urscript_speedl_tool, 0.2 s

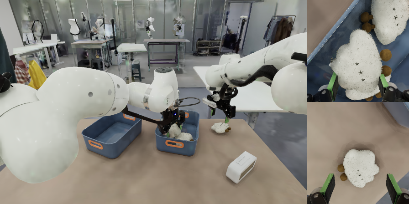R 355 488 789, 1 100 -1, -51 1 86, 82. L 98 503 694, 18 96 20, 85 -25 46, 64. Camera 568, 0 44 90, 100 1 0

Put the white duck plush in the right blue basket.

speedl(in_tool([0.000, 0.000, 0.000, 0.00, 0.00, 0.00]), a=5) # right
rq_move(1) # right
speedl(in_tool([-0.001, -0.003, 0.006, 0.01, 0.01, 0.00]), a=5) # left
rq_move(0) # left
